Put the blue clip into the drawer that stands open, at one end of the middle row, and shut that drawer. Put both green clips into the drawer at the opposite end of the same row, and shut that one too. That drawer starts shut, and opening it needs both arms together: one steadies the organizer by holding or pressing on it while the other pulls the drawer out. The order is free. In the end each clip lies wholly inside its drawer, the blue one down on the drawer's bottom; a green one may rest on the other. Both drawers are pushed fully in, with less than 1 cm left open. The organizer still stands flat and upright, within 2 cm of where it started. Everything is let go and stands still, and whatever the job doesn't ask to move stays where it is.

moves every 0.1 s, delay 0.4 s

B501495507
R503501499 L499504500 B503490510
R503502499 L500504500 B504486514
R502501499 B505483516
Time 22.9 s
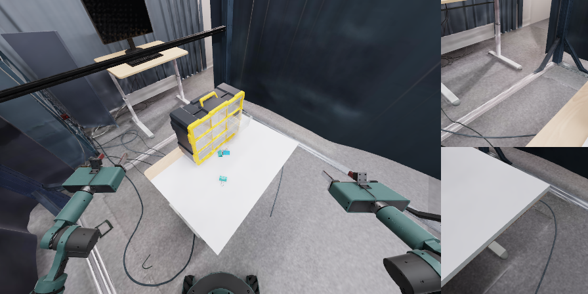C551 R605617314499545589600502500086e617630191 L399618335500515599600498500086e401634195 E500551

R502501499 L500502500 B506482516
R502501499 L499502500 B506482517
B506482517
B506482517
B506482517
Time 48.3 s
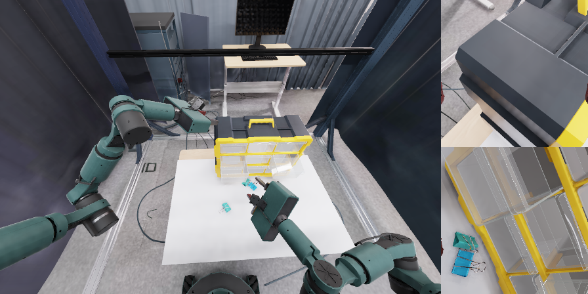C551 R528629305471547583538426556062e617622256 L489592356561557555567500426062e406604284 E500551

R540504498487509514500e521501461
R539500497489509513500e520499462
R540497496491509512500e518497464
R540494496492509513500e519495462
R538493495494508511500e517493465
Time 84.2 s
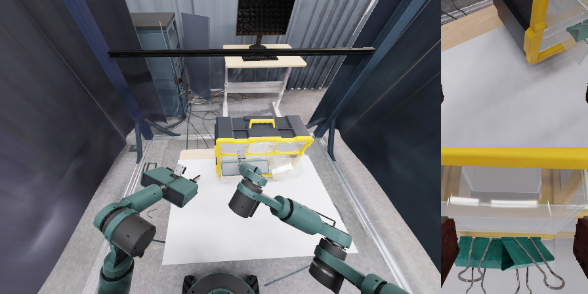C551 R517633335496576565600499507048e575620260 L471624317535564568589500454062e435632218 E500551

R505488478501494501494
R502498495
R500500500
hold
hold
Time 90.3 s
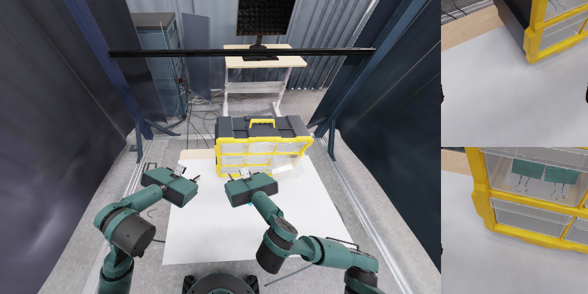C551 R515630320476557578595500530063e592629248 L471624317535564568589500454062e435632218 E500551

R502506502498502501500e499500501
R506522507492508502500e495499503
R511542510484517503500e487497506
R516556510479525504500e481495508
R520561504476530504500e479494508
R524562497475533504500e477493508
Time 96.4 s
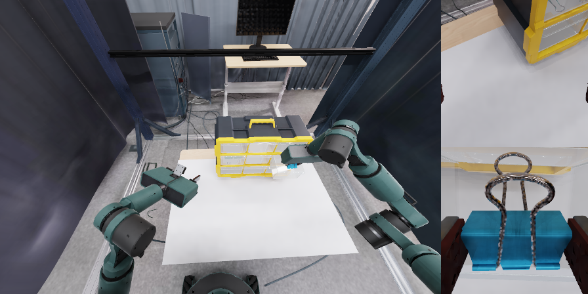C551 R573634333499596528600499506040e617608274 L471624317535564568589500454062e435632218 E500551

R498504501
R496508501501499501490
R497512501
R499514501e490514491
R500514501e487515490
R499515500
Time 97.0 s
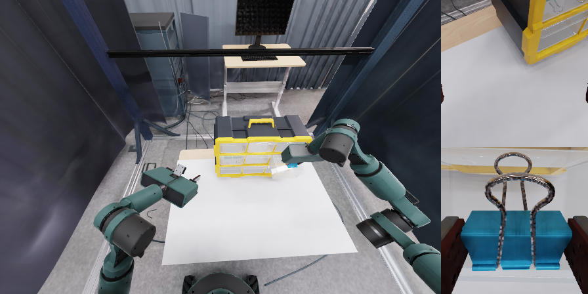C551 R573634334498596528600500506040e618608273 L471624317535564568589500454062e435632218 E500551

R500514500
R500514501
R500514501e492509493
R500513501e491509492
R498514501
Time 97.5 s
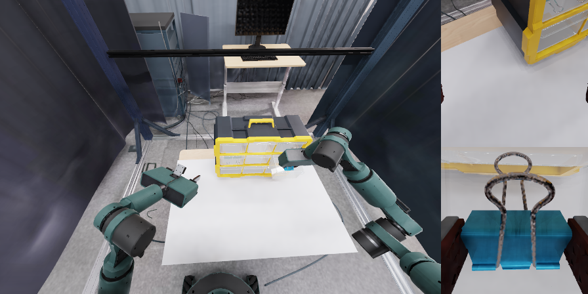C551 R572641335497596529600501506040e615613269 L471624317535564568589500454062e435632218 E500551

R499514501
R500508500499500500514
R500502500499500500510
hold
hold
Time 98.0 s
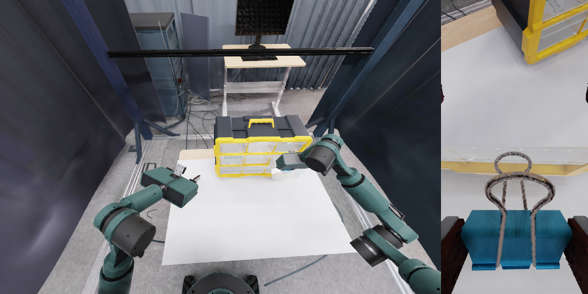C551 R572648336497596529600501506040e614617266 L471624317535564568589500454062e435632218 E500551

hold
hold
hold
R500476498
R501452496
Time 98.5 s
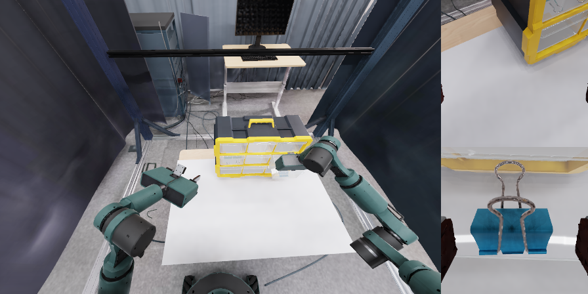C551 R572650335498596528600501506050e614617266 L471624317535564568589500454062e435632218 E500551

R501451491505497500494e492495509
R503462486508495501494e497504497
R505474479511492502486
R508481476514490502488
R509485473515490502484
R509484473515490503487
R506491484508494502494
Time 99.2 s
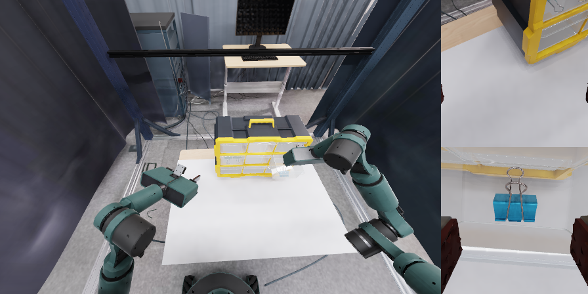C551 R572632332496594533599501510046e612615269 L471624317535564568589500454062e435632218 E500551

R502499496
hold
hold
hold
R500506500503500500488
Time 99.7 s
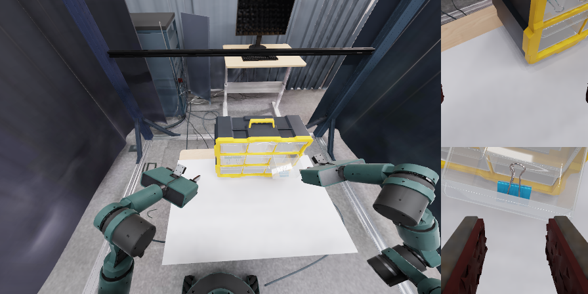C551 R577623319485584552596500527024e624621254 L471624317535564568589500454062e435632218 E500551

R499512500505500501489
R500515498504500501495
R500514499504500501500
R500514500505499501500
R500515499505499501500e517501473
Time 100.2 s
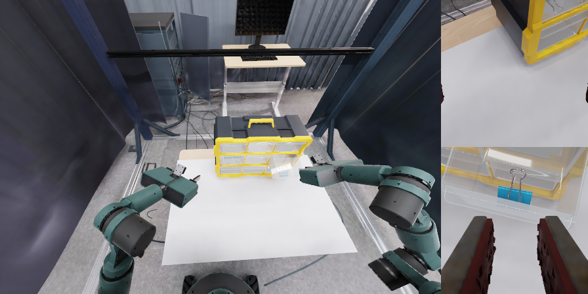C551 R576624320484582554596501527017e624622253 L471624317535564568589500454062e435632218 E500551

R500509499e513498485
R499508500503500501493
R499511500505500502493
R499515499505500501500
R500515499505500501500
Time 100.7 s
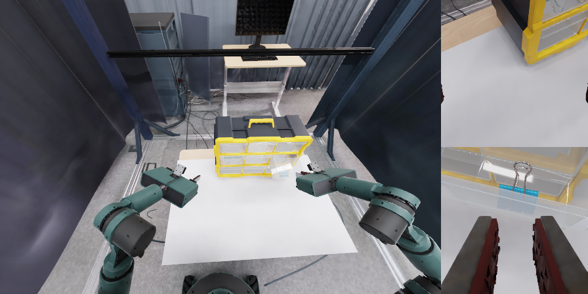C551 R576632319482577561596500528014e630625237 L471624317535564568589500454062e435632218 E500551

R500515499504500501500e511497477
R500515499504500501500e510496478
R500509500503499501500
R500509501503499501496
R499511502504500501500
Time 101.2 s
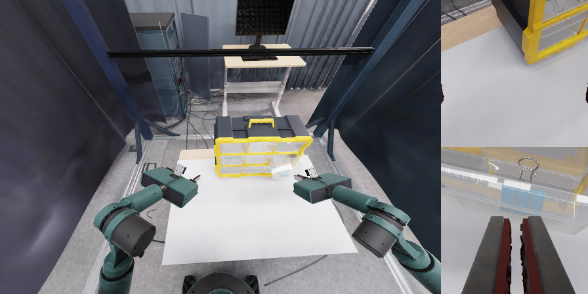C551 R574637319479570568596501529004e633626226 L471624317535564568589500454062e435632218 E500551

R499513502505500501500
R499514502505500501500
R499515502505500501500
R499510501503500501500
R499507505501500501500
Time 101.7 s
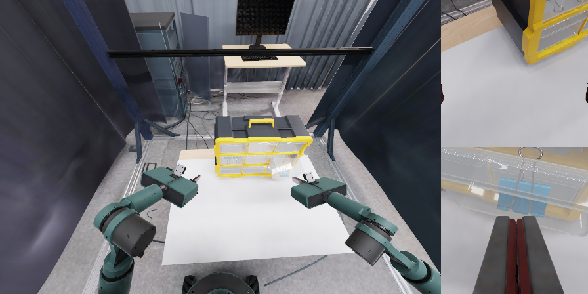C551 R574643320478566572596501529000e636625218 L471624317535564568589500454062e435632218 E500551

R499505511502500501500
R499506512503500501500
R499507512
R499505510502500500500
R499501511
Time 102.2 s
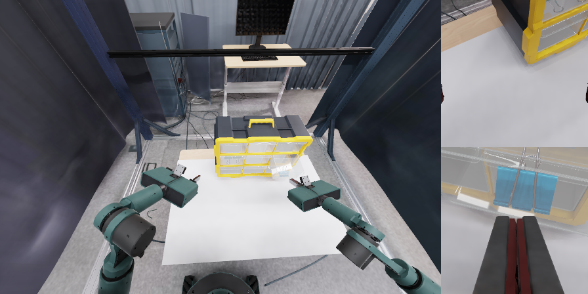C551 R574649322476560576595500530000e636625211 L471624317535564568589500454062e435632218 E500551

R500500513
R500500514
R499500514
R499499514
R499499515
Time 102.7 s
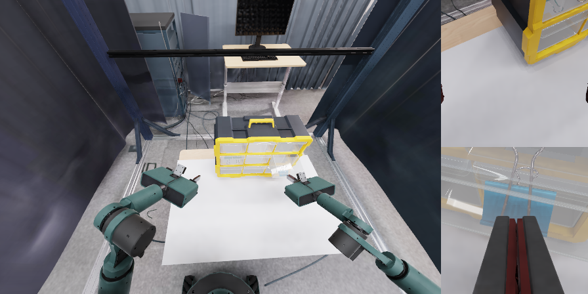C551 R574651328476557579595499530000e634626213 L471624317535564568589500454062e435632218 E500551

R500499511
R500499510
R499500513
R499500515
R499500514
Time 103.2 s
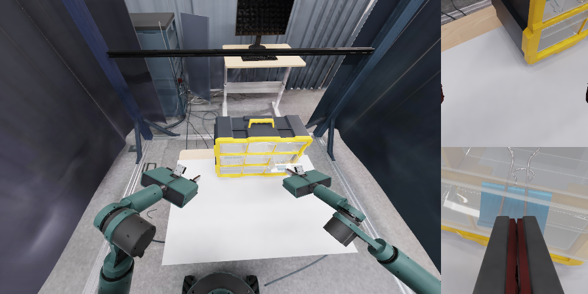C551 R574651336477557579596499529000e633626221 L471624317535564568589500454062e435632218 E500551

R499499514
R499499514
R499499512
R499499510
R499500510
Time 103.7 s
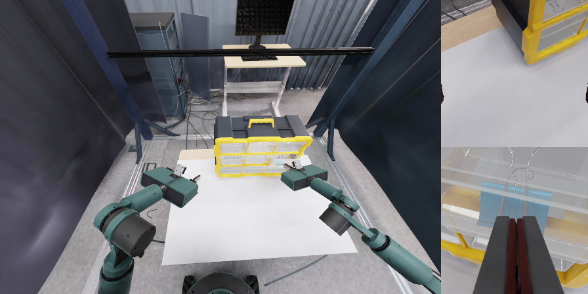C551 R574651342477557579596499529000e632626226 L471624317535564568589500454062e435632218 E500551

R500500506
hold
R500487481500500500518
R501475461500500500518
R502468456500500500532
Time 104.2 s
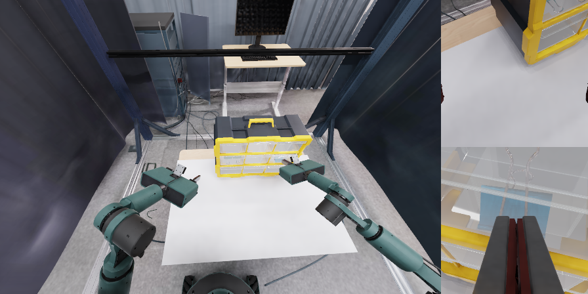C551 R573651348477557579596499529000e631626231 L471624317535564568589500454062e435632218 E500551

R503466458499500500522
R502464460499500500531
R502463461500500500522
R501480477500500500509
R500496494
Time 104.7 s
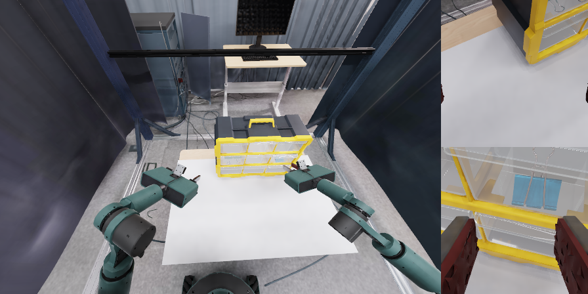C551 R573641334476557578595500530036e634625224 L471624317535564568589500454062e435632218 E500551

hold
hold
hold
hold
hold
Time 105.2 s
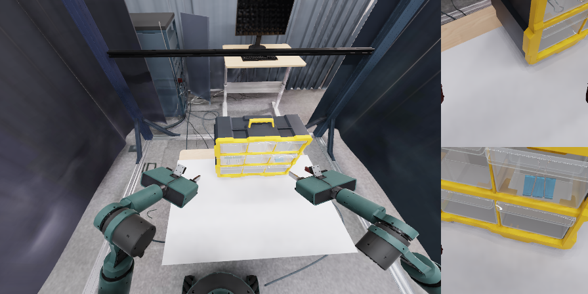C551 R573629322475557578595500530063e637624220 L471624317535564568589500454062e435632218 E500551

hold
hold
hold
hold
hold
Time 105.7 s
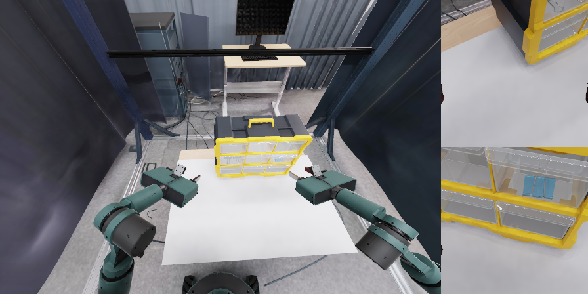C551 R573629322475557578595500530063e637624220 L471624317535564568589500454062e435632218 E500551

hold
hold
hold
hold
hold
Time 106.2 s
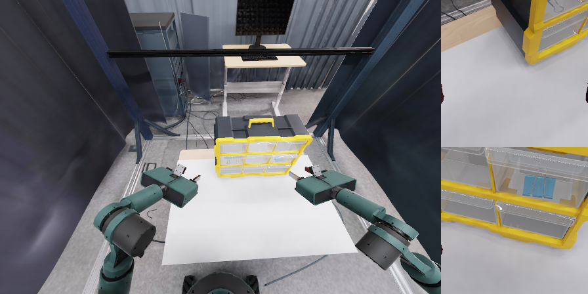C551 R573629322475557578595500530063e637624220 L471624317535564568589500454062e435632218 E500551

done
